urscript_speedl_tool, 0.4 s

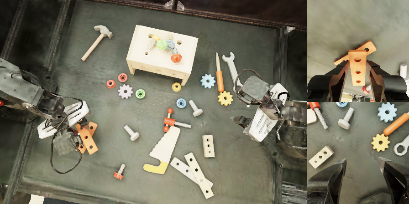R 250 568 101, -35 91 23, 57 1 82, 55. L -233 646 50, 21 93 -29, 87 -4 49, 30. Camera 695, 0 98 22, 100 0 0

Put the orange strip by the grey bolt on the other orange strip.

speedl(in_tool([0.000, 0.000, 0.000, 0.00, 0.00, 0.00]), a=5) # right
rq_move(0) # right
speedl(in_tool([0.016, 0.001, 0.031, 0.01, 0.04, -0.02]), a=5) # left
rq_move(255) # left
